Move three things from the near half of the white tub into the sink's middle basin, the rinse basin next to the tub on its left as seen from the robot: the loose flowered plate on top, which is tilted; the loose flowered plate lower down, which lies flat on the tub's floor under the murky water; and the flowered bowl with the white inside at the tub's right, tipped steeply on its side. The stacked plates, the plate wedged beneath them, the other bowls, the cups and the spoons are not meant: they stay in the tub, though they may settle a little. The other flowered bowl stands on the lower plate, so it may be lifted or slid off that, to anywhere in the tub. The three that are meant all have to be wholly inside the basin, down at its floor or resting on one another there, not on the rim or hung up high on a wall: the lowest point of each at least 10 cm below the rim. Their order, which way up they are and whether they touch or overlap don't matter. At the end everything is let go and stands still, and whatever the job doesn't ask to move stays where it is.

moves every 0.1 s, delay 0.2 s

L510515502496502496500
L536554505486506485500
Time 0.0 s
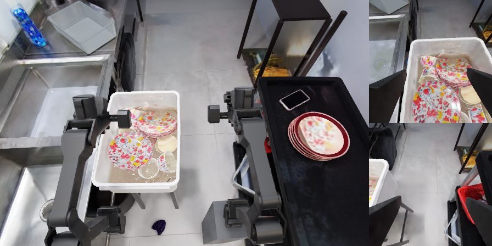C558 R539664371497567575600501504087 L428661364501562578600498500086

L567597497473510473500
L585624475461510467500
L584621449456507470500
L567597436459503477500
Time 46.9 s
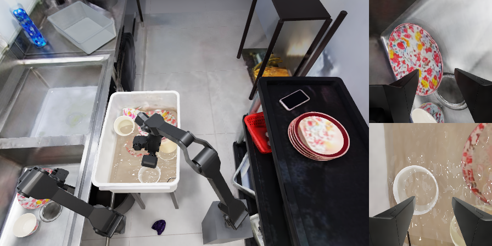C558 R455722343473593474506528596049 L333760321450584523581555477050

R503468504502501502500 L509457501500502501500
R503469503503501503500 L509457501
R503468504503501503500 L510457502500502500500
R503469504502501502500 L509456501
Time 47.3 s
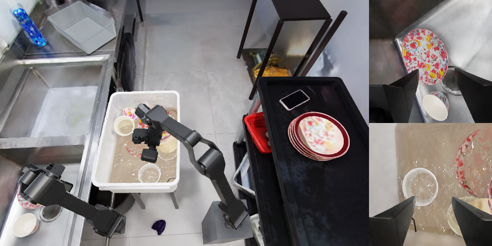C558 R456711344470593477507526596049 L336745321450583523580555476050

R503469504502501502500 L509456502500502500500
R503469503503501503500 L509456502
R502468503503500503500 L509456501
R502481502 L505473501
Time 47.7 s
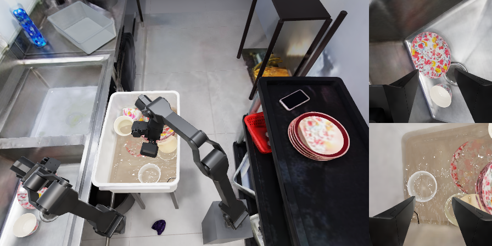C558 R457696346466592481507522597049 L340726321451584524580554474050

R501493501 L501490501
hold
hold
hold
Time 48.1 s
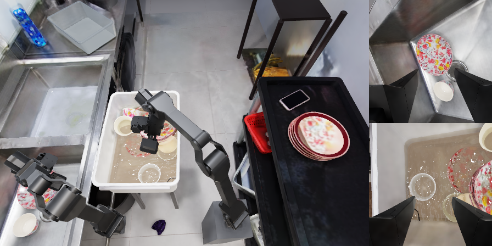C558 R458691347465592483507521598049 L342719322451584525580554474050

hold
hold
hold
hold
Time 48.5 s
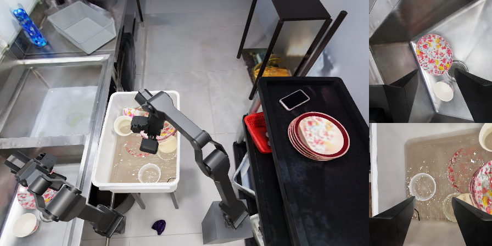C558 R458691347465592483507521598049 L342719322451584525580554474050

hold
hold
hold
hold
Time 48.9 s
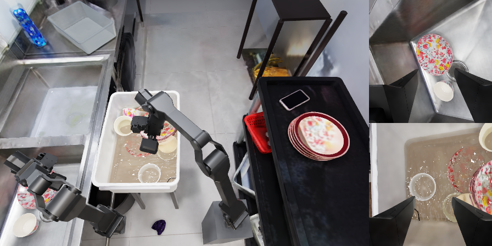C558 R458691347465592483507521598049 L342719322451584525580554474050

hold
hold
hold
hold
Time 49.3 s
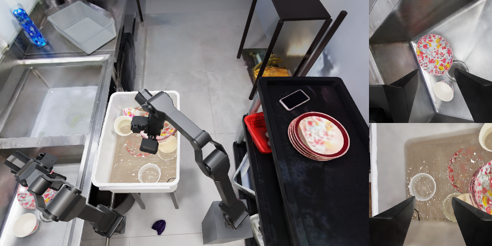C558 R458691347465592483507521598049 L342719322451584525580554474050

done
